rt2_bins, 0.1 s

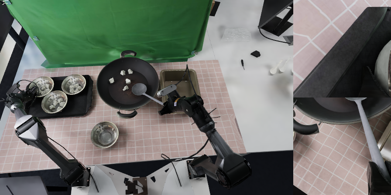R 258 -150 254, 39 33 -86, 52 -85 -9, 15. L 494 645 37, 61 10 -79, 60 -71 37, 22. Camera -94 -42 1026, 46 -2 -89, -6 -100 -1

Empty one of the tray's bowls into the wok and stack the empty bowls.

0 128 128 128 128 128 128 255 128 128 128 128 128 128 209
